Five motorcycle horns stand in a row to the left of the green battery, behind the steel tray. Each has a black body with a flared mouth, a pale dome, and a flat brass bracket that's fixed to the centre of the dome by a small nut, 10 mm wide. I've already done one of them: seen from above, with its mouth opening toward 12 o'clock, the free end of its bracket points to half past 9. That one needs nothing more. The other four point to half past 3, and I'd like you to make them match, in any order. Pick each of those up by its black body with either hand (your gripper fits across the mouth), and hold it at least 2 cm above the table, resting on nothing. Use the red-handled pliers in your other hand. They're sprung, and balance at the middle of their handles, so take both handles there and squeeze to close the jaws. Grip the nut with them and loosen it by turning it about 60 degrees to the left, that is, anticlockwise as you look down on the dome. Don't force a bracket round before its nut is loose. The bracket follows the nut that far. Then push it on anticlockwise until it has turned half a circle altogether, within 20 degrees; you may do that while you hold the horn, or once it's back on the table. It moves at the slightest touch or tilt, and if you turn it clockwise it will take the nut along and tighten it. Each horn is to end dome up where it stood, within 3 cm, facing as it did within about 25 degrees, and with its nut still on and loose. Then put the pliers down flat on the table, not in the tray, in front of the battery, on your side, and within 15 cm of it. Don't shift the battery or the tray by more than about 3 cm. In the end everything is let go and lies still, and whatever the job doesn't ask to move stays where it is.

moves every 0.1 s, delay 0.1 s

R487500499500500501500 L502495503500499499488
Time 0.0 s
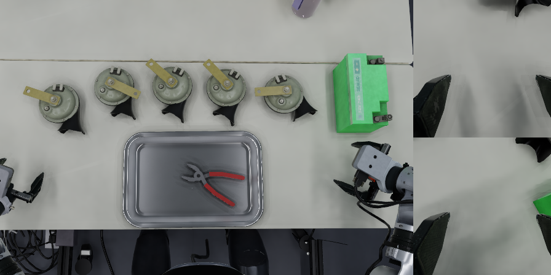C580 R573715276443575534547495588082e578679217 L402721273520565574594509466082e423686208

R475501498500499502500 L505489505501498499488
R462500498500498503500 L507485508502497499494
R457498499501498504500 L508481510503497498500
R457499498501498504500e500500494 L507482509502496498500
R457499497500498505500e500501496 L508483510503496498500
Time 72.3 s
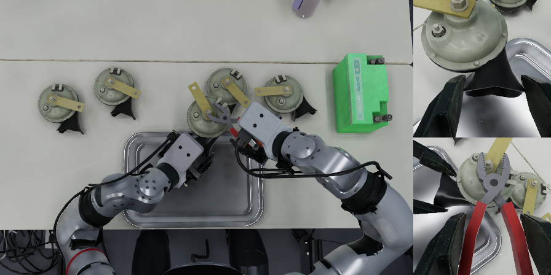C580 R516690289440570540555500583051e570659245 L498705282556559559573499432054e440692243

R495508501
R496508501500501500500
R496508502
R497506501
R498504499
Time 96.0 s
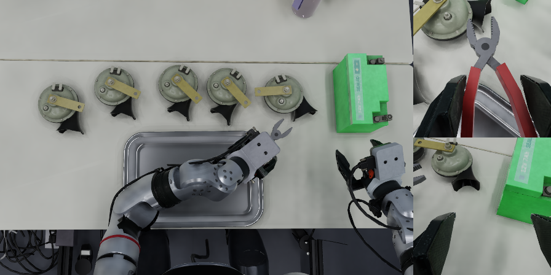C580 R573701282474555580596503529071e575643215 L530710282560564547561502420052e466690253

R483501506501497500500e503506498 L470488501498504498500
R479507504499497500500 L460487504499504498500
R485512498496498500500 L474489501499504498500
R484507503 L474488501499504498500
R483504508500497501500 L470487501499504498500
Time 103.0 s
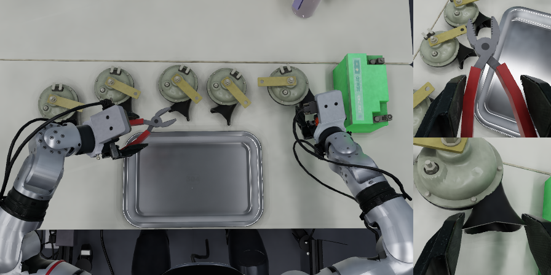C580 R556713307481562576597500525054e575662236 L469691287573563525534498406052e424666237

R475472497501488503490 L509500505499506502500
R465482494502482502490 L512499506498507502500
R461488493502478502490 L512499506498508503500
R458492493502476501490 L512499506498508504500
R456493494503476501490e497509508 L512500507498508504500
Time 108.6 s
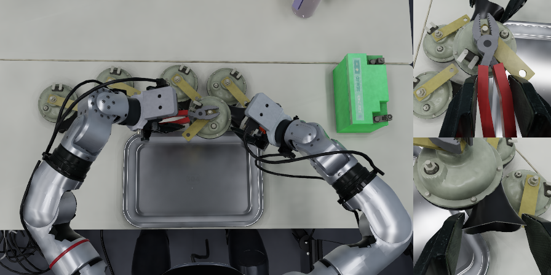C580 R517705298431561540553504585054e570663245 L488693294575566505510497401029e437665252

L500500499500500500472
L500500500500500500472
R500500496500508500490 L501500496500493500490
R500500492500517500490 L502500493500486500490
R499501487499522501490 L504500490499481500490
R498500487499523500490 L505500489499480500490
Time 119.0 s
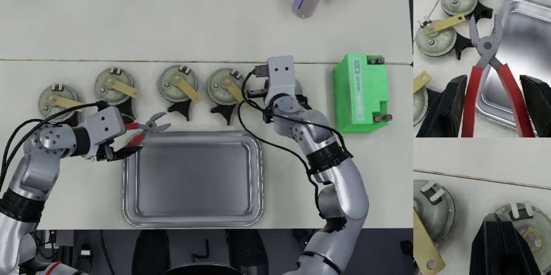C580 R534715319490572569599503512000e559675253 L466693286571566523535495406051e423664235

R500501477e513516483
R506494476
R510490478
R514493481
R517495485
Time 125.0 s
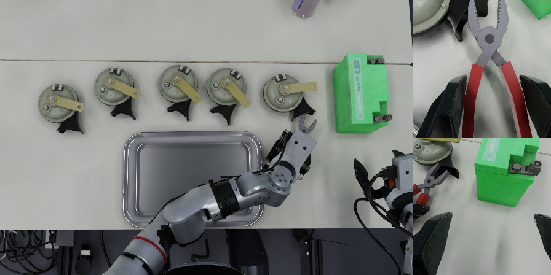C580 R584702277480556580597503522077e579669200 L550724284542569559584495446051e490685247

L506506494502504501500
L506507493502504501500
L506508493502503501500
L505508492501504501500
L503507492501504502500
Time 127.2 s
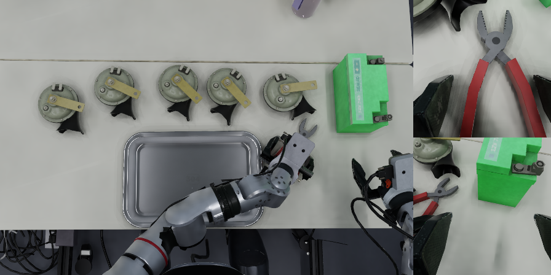C580 R583702277481557580598501522077e579670200 L549727284541569559583498445077e490685246

R484503503 L491460496501503498500
R486502503 L492467496501503498500
R484502503498500501500 L492470493500503498500
R482503503 L488471494
R477504504498500501500 L479477497500500498500
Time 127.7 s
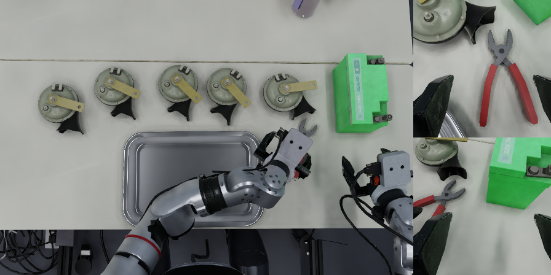C580 R578703279483558580598502520077e579671201 L544714284541569560583499444077e484686250

R476504505498500501500 L475484496501499497500
R477505504 L469488497502498497500
R479505503497500501500 L468486498503498496500
R482504502 L469486498503498496500
R482504502497500500500 L468486498503497497500
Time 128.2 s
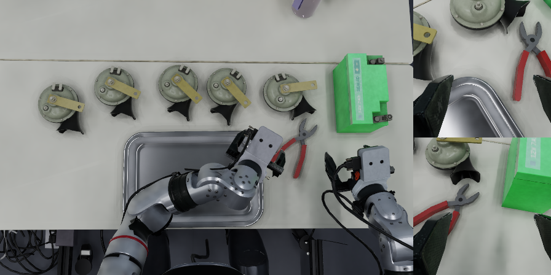C580 R570704281484559579598502518077e579672204 L529710285538568563586499449077e472691251

R482504502 L467487499503497497500e479513493
R482504502 L466487500503497497500e478512492
R482504502498499500500 L465487501504497497500
R482504502 L463487502505497497500
R482503502498499500500 L464488500504497497500
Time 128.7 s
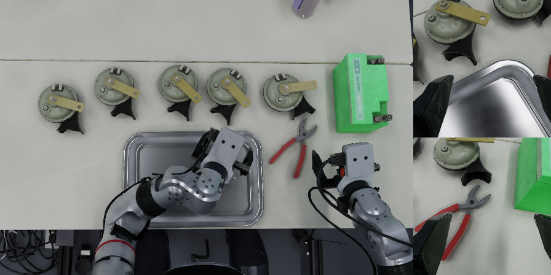C580 R563706282485561578598502517077e579672207 L510708285534565569590500456077e459695247

R483504502498500501500 L464488501504497497500
R483503502498500501500 L465488501503497497500
R484504502 L465489501503497497500e463492491
R485503501498499500500 L465489501503497496500e461489489
R486503501 L465489501504496496500
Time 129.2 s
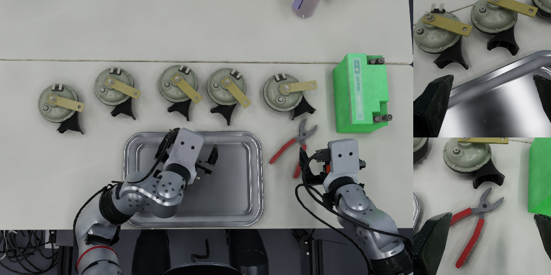C580 R558707283486562577599502516077e580673210 L493705286529562573593502462077e447695243

R486503501498499500500 L467489500503496495500
R488503500 L466488502504496496500
R489503500498499500500 L469489503504497497500
R491502500e499506506 L474490503504497498500e479489484
R492501500e499506506 L477490504504497498500e482489486
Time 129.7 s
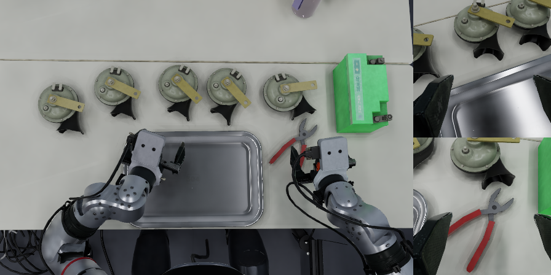C580 R554708284487563577599502516077e580673214 L476703286526559577595500468077e433692235

R494502498 L484492503503497498500
R494502498498499500500 L488493503503498498500
R493500500 L489493503503498499500
R492500500 L488494503503498499500
R494501499 L490495503
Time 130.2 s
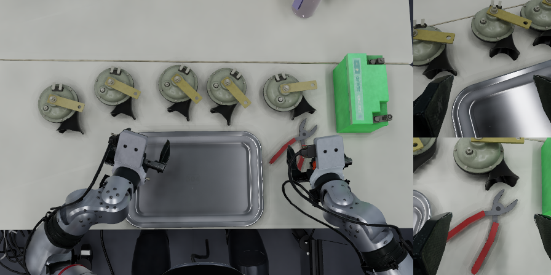C580 R553708284487564576599502515077e579675215 L471702286525557578596499471077e428689230

R494501499 L489495503
R494500500 L489495503502498500500
R493500500 L488496503502497500500
R494500500 L491496503
R495500500e498506503 L494497502
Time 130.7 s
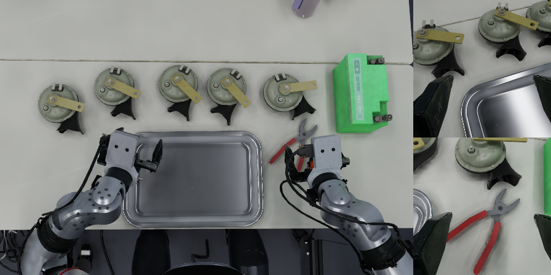C580 R552708284487564576599502515077e579675216 L468701287524556579596499472077e427688228

R496499500e499506502 L496497502
R497499500 L497498502
R498498500 L497498502
R498499500 L497498502
R498499500 L498498501
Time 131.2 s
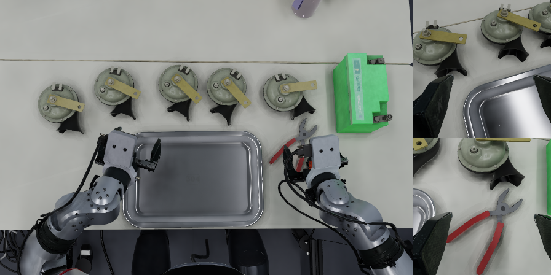C580 R551708284486564576599503516077e579676216 L467701287524555580596499472077e427688228

hold
hold
hold
hold
R500503500500505500500
R500506501500510500500
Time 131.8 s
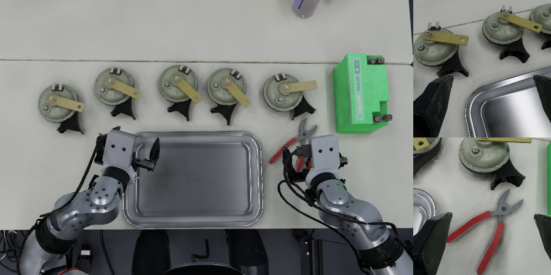C580 R551708284488564576599502515077e578678217 L466701287523555580596499473077e427688228

R499511501500516500500
R500515501499519500500
R500517500499521500500
R501518500499522500500
R501518500499523500500
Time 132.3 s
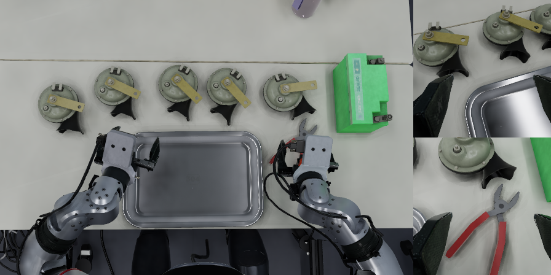C580 R550713285506564577599503490077e575685220 L466701287523555580596499473077e427688228

R503517501500523498500
R504517500499523498500
R504517500500523498500
R504517501500518498500
R504515501500512497500
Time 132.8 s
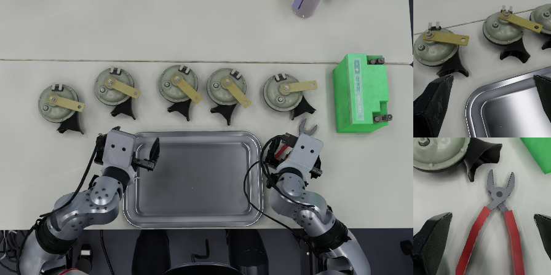C580 R550721286530565570590503458077e566697224 L466701287523555580596499473077e427688228

R503512501500507497500
R500509502501505498500
R500508502501503499500
R499507502
R499507502
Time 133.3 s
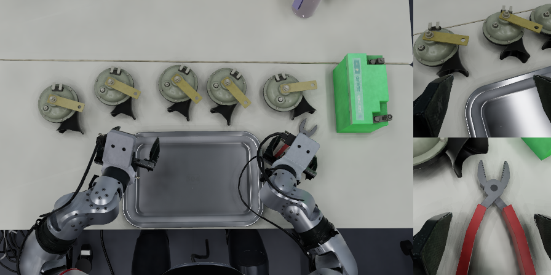C580 R551726286539565565585501448077e562700224 L466701287523555580596499473077e427688228

R498509501
R499507500
R498504499
R498502499
R498501499
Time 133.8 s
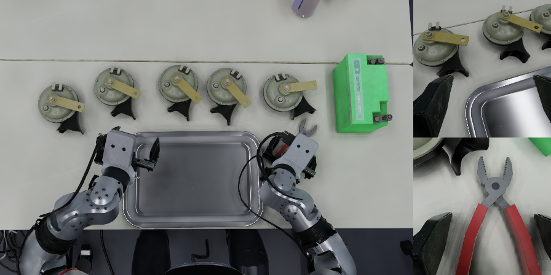C580 R551728287540564565585501447077e561700224 L466701287523555580596499473077e427688228

R498501499
R498501500
R498501500
hold
hold
hold
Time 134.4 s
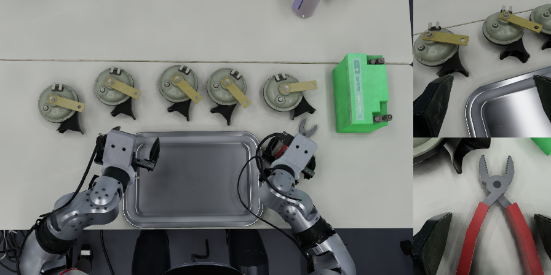C580 R551728286539564566585501448077e561701224 L466701287523555580596499473077e427688228

hold
R500500500500500500471
R500500500500500500471
R500500500500500500483
R499500500500500500495
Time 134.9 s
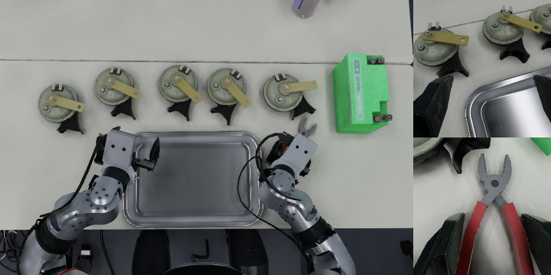C580 R551728286540564566585501448053e561700224 L466701287523555580596499473077e427688228

hold
hold
R499496500500495500506
R499492500500491500500
R498486500500484500500
R498480502501481501500
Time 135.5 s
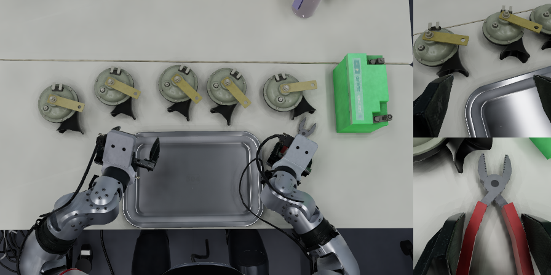C580 R551727286536564568589499454053e564699223 L466701287523555580596499473077e427688228

R497478502500478502500
R495477502500477502500
R496478501500477502500
R497478500501477502500
R504481498501478502500
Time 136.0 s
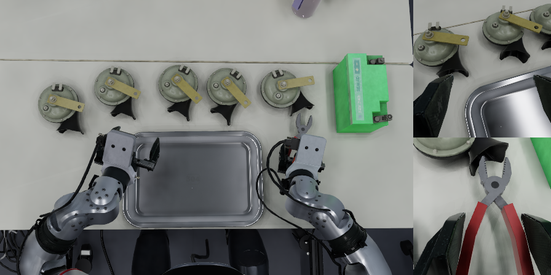C580 R551719286512565575599500485053e573688220 L466701287523555580596499473077e427688228

R510482497501478502500
R518485495501478501500
R526485496503478500500
R530486497504479500500
R532483499505479499500
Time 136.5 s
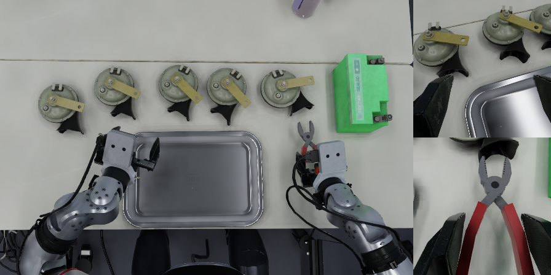C580 R557717281483568572598505519053e579674212 L466701287523555580596499473077e427688228

R532482499505479499500
R533484497505478498500
R534485496504478498500
R534487494504478498500
R533492495503480498500
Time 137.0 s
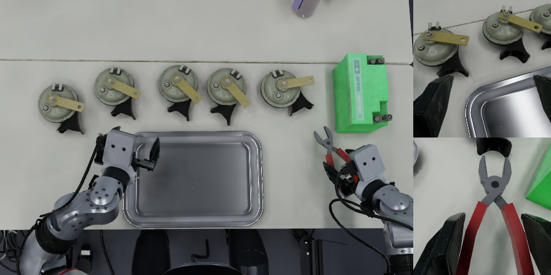C580 R570712278455564563584506554053e580669209 L466701287523555580596499473077e427688228

R531498496502481498500
R523513504501486498500
R517525507499492497500
R511525504498497498500
R509522501497500497500
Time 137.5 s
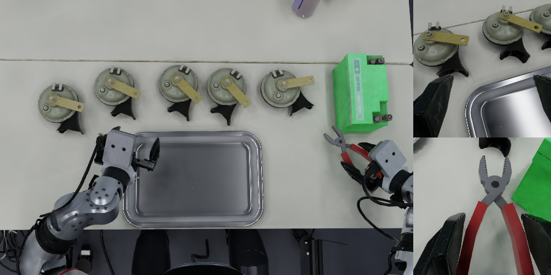C580 R577716280443562554571504570053e579674217 L466701287523555580596499473077e427688228

R507517503
R505514505
R505511505
R505508504
R506503504
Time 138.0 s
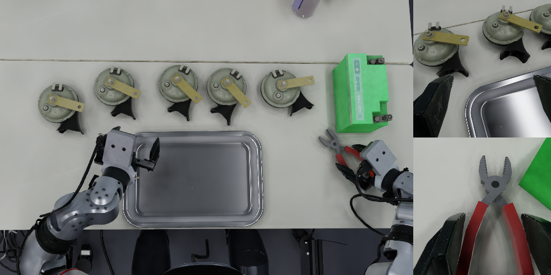C580 R577725281444564552571505570053e577679221 L466701287523555580596499473077e427688228

R506502503
R505502502
R505504502
R505504503
R505503502
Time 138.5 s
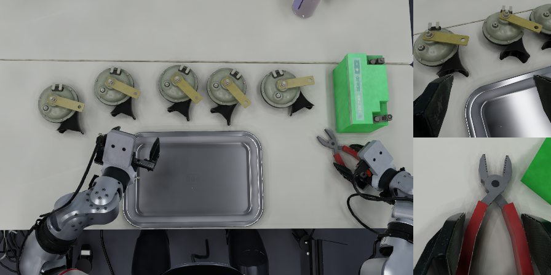C580 R577728282444564553571504571053e577681222 L466701287523555580596499473077e427688228

R505503500
R505503499
R504502498
R504502498
R504502498
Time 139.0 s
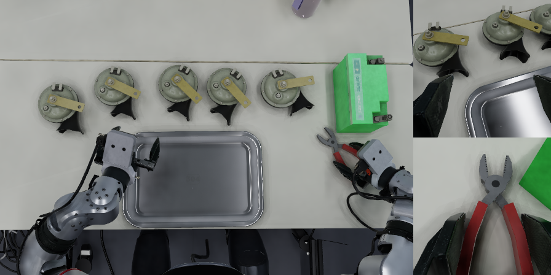C580 R577728283443563553570503572053e576682223 L466701287523555580596499473077e427688228

R504502498
R503501499
R503501498
R502501498
R502501498
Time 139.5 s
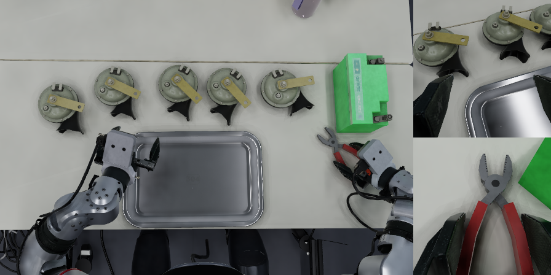C580 R577728282444563553570503571053e576682223 L466701287523555580596499473077e427688228

R501501499
hold
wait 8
R501501499500500500526
R501501499500500500526
R500499500501499500514
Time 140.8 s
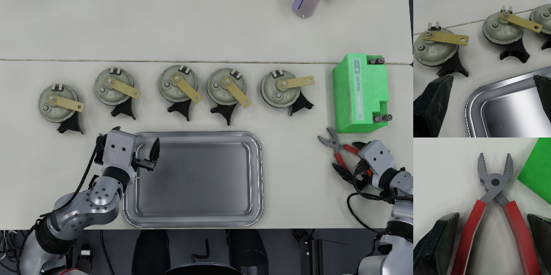C580 R578729282444564553571504570070e576682223 L466701287523555580596499473077e427688228

hold
hold
hold
hold
R500489500
R501479499
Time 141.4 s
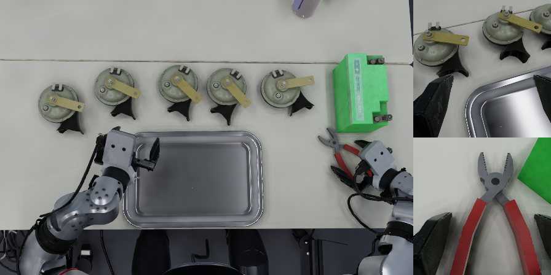C580 R578729282444564553571504570078e576681222 L466701287523555580596499473077e427688228

R503466496
R504453499503499501500
R504453499504498501500
R504459499504499502500
R502472501504499502500
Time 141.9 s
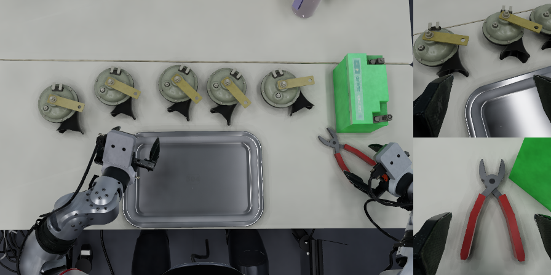C580 R582717278446567551572506569078e579673218 L466701287523555580596499473077e427688228

R499482504504499501500
R498488505504499500500
R499490505504499500500
R499490505504499500500
R499491505504499500500
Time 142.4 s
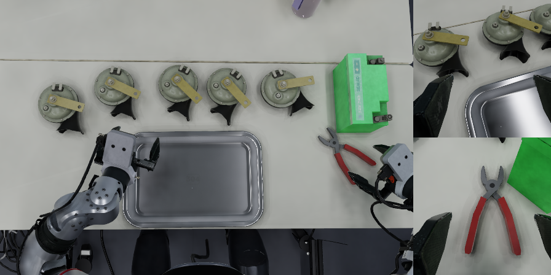C580 R582713277445565552572506569078e580671217 L466701287523555580596499473077e427688228

R500493504
R500496502
R500498501
hold
hold
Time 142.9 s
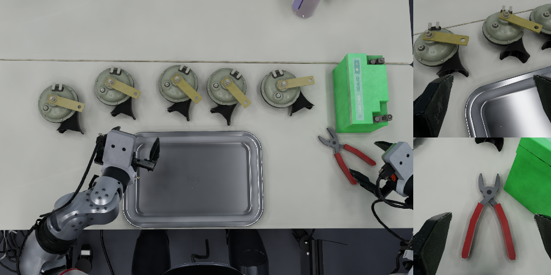C580 R582712278444563554572504570078e580670217 L466701287523555580596499473077e427688228

hold
hold
hold
hold
hold
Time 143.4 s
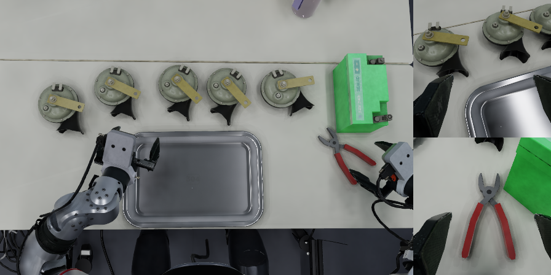C580 R582712278444563554572504569078e580670217 L466701287523555580596499473077e427688228

hold
hold
hold
hold
hold
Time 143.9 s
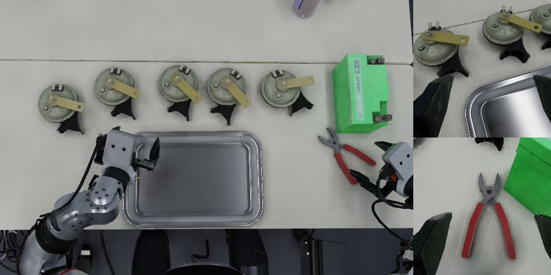C580 R582712278444563554572504569078e580670217 L466701287523555580596499473077e427688228

hold
hold
hold
hold
hold
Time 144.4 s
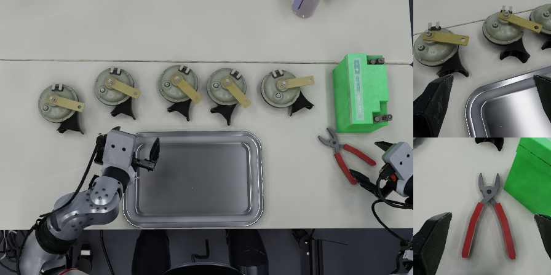C580 R582712278444563554572504569078e580670217 L466701287523555580596499473077e427688228

done
